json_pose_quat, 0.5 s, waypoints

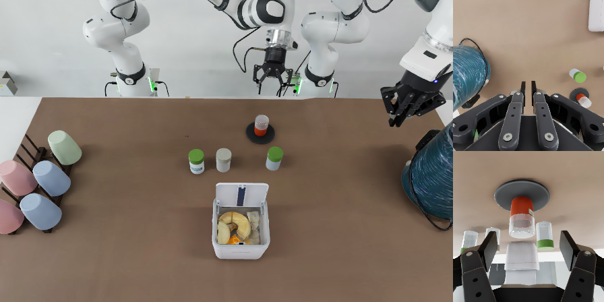R 231 157 117, 68 -12 -72, 20 98 2, 71. L 589 382 374, 3 1 -100, -14 -99 -1, 12. Camera 1058 -30 889, -59 3 -81, 1 100 2
{"right": {"position": [0.231, 0.157, 0.117], "rotation": [0.371, 0.096, 0.923, -0.026], "gripper": 0.071}, "left": {"position": [0.589, 0.382, 0.374], "rotation": [0.004, -0.997, 0.071, -0.015], "gripper": 0.012}}

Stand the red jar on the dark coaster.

{"right": {"position": [0.230, 0.145, 0.131], "rotation": [0.379, 0.088, 0.921, -0.036], "gripper": 0.070}}
